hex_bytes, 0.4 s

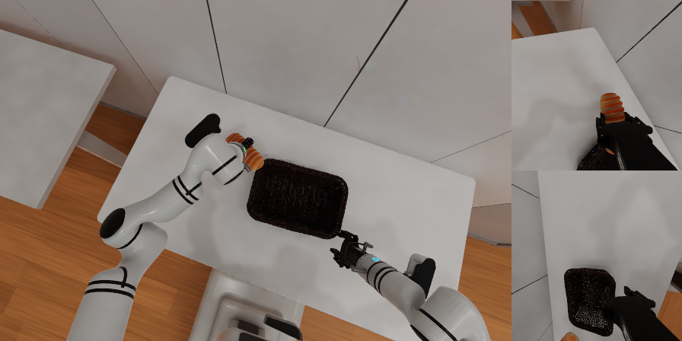R 230 739 -27, -17 93 32, -25 28 -93, 43. L -42 750 250, 6 92 38, 74 -29 60, 54. Camera 889, 0 97 24, 100 0 0

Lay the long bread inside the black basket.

8008008008008008004913B390B6A68388C080169C
